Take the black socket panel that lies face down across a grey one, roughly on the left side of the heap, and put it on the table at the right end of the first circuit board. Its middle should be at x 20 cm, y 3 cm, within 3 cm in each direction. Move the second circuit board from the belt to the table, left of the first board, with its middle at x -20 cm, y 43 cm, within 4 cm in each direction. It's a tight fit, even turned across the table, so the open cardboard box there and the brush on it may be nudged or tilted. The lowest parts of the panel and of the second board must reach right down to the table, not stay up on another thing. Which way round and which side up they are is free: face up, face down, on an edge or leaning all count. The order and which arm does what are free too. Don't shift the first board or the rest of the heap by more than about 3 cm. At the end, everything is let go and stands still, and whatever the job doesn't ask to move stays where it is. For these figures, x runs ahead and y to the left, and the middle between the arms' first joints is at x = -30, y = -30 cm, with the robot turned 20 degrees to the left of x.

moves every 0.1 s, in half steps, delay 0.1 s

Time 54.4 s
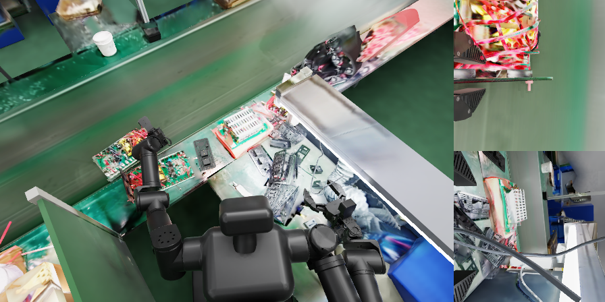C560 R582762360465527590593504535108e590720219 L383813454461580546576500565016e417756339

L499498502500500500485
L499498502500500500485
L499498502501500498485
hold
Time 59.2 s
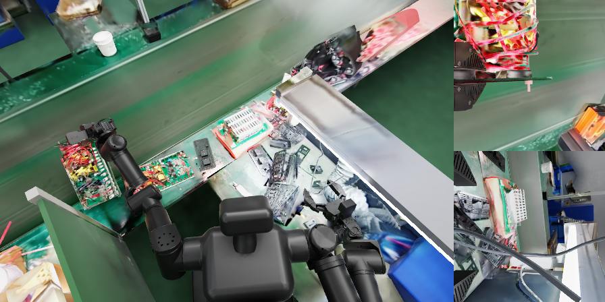C560 R582762360465527590593504535108e590720219 L314766417430570516467448579017e411748339

L502546467480494496490
L503544469480496496490
L505546467480498496490
L506548466480498496490
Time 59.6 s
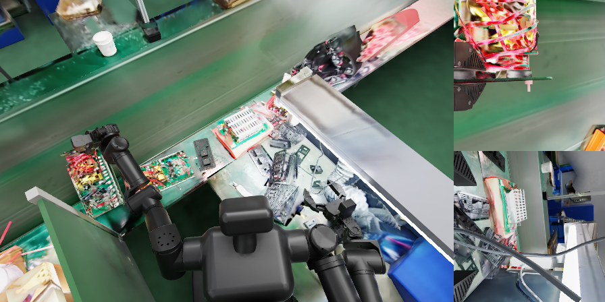C560 R582762360465527590593504535108e590720219 L316779412434575504462462584017e411749339

L504546464480496496490
L506548463480496496490
L507548464480498496490
L507548464480498496490e509506502
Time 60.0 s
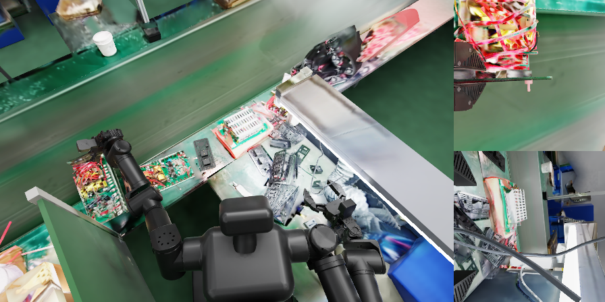C560 R582762360465527590593504535108e590720219 L319791406438579494460475588017e411750338

L509552462480498493490e510504503
L513550469484498491490
L509540471485498495490
L504528471489498498490
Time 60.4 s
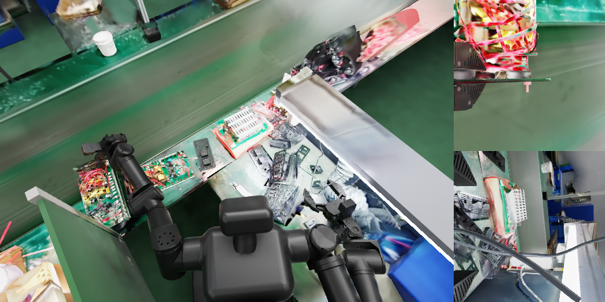C560 R582762360465527590593504535108e590720219 L323803401443580484459489591016e412751339

L502522473489498498490
L500518476491496498490
L500514476491496498490
L497508479494496500490
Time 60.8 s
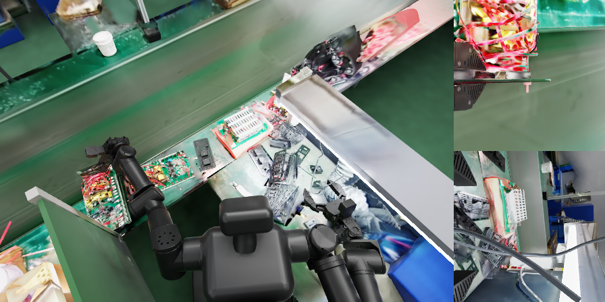C560 R582762360465527590593504535108e590720219 L324808398444581480460495591016e412752338

L496506480494496500490
L496504483
L497504482494498500490
L497506482494498500490
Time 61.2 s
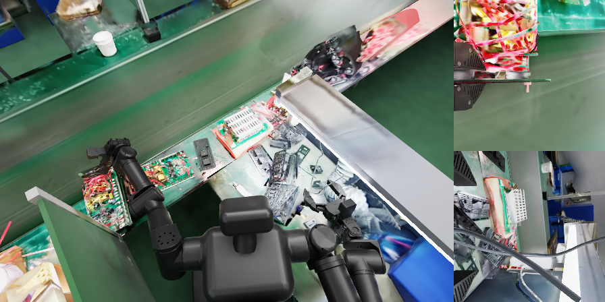C560 R582762360465527590593504535108e590720219 L325810397445581478460497591016e412752338

L499508483494496500490e506498505
L496500486e506496505
L498496493
L495490493
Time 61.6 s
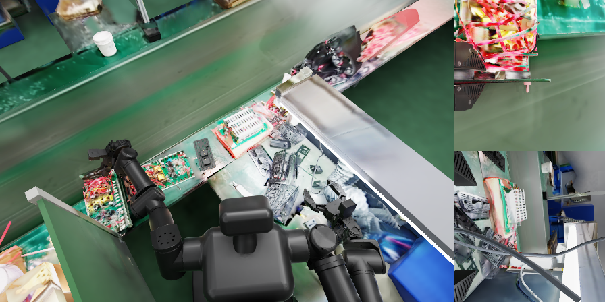C560 R582762360465527590593504535108e590720219 L325812395445580476459500591016e413753338

L494490495
L494492495
L497492495
L495492496
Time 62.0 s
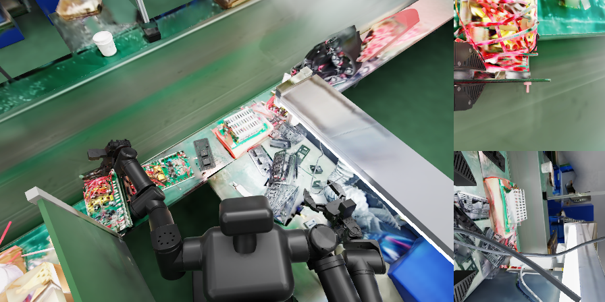C560 R582762360465527590593504535108e590720219 L325812395446580475459500591016e413752338

L497496497
hold
hold
hold
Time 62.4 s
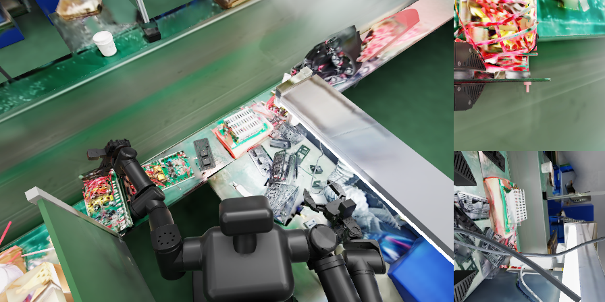C560 R582762360465527590593504535108e590720219 L325812394446580475458500591016e413753338

L500500500500500500531
L501502498500500500531
L506494502503500500530
L513492506504500498514
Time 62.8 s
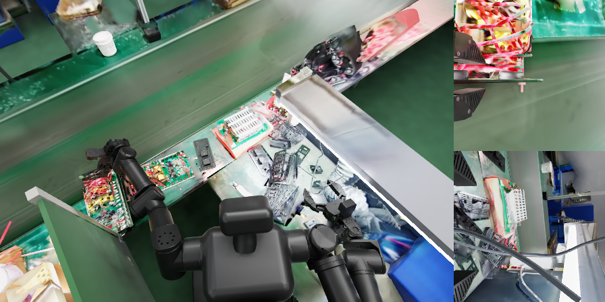C560 R582762360465527590593504535108e590720219 L323809393444579475457499590043e414753338

L519464514507502498513
L523440517510502501510
L516424524513502503507
L516428530514504502500
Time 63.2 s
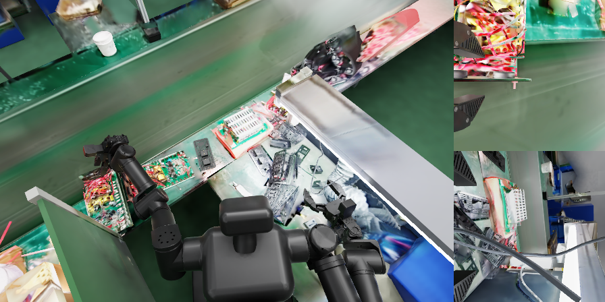C560 R582762360465527590593504535108e590720219 L325796395443579478456493590056e417756339

L513450527510504501500e526490519
L513472522507504501500e526488519
L517502517505502494500
L508508509
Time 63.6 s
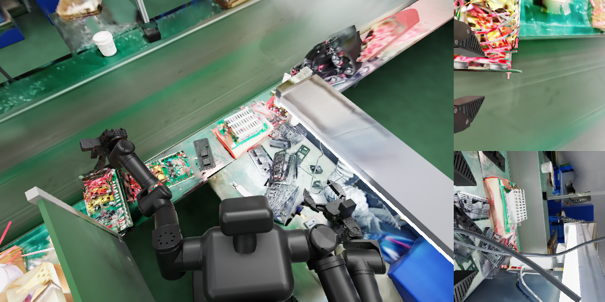C560 R582762360465527590593504535108e590720219 L326786398441579483457487589056e420754341

L509514508
L506514505
L506514505
L506514505
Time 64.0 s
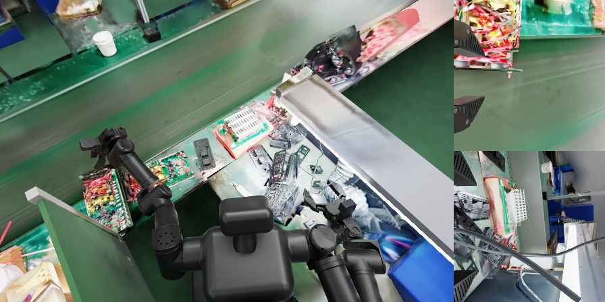C560 R582762360465527590593504535108e590720219 L327786399441579483457487589056e420754341

L506510505
L505508504
L505506504
L503504503
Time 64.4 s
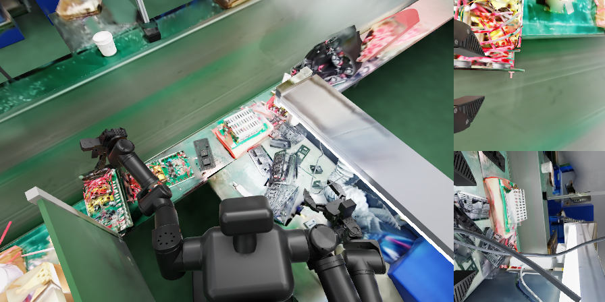C560 R582762360465527590593504535108e590720219 L327787399442580483457488590056e420754341

hold
hold
hold
hold
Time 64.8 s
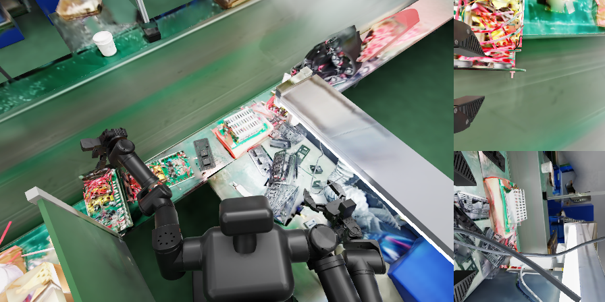C560 R582762360465527590593504535108e590720219 L327788399442580483457488590056e420754341

hold
hold
hold
hold
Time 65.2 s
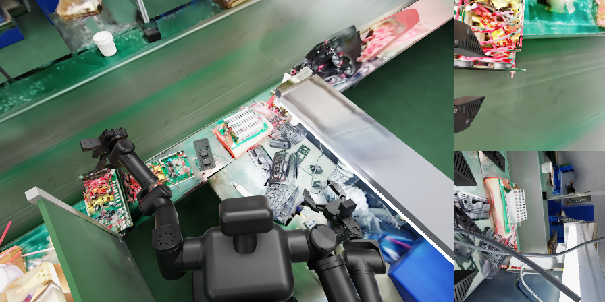C560 R582762360465527590593504535108e590720219 L327788399442580483457488590056e420754341

hold
hold
hold
hold
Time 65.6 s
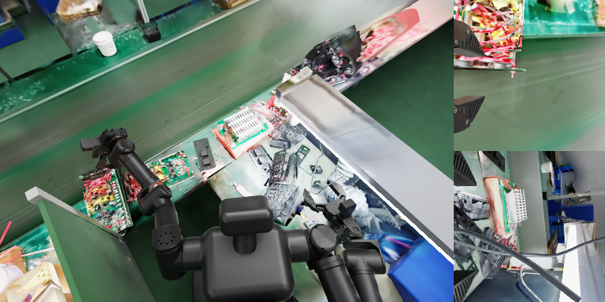C560 R582762360465527590593504535108e590720219 L327788399442580483457488590056e420754341

done
